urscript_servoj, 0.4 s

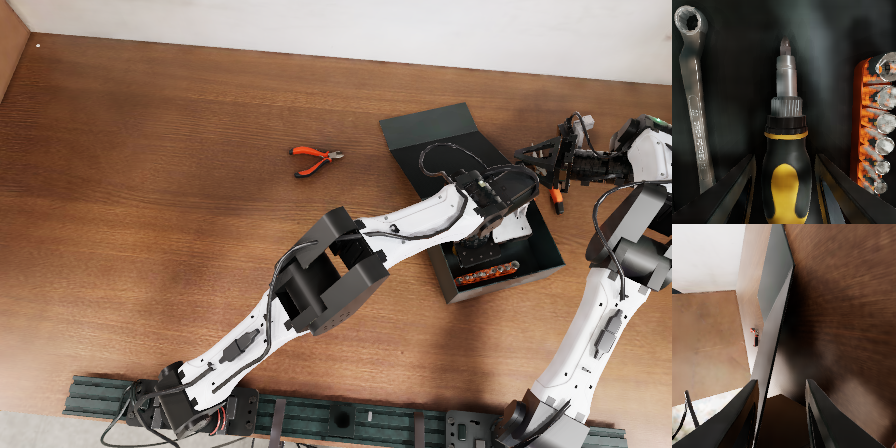R joints -23 159 136 -84 -67 -18, 498 -293 53, 25 89 -38, -13 -36 -92, 32. L joints -54 144 122 -51 5 16, 321 -200 19, 10 -27 -96, -94 -34 0, 43. Camera 8 32 803, 39 3 -92, 10 -100 1
servoj([-0.4057, 2.7779, 2.3722, -1.4711, -1.1691, -0.3114]) # right
rq_move(170) # right
servoj([-0.9400, 2.5204, 2.1307, -0.8907, 0.0889, 0.2760]) # left
rq_move(139) # left

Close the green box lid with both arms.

rq_move(168) # right
servoj([-0.9408, 2.4787, 2.2718, -1.0317, 0.0903, 0.2740]) # left
rq_move(136) # left
